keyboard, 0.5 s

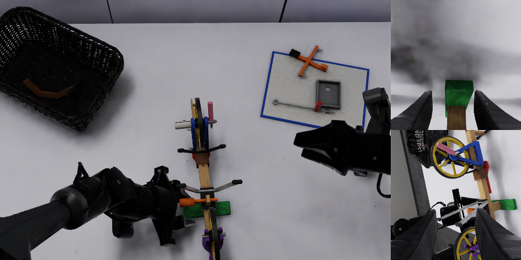R 177 706 284, -79 53 31, 50 85 -17, 34. L -18 905 226, 55 84 4, -11 2 99, 38. Camera 931, 0 92 40, 100 0 0

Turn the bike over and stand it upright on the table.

L> f1
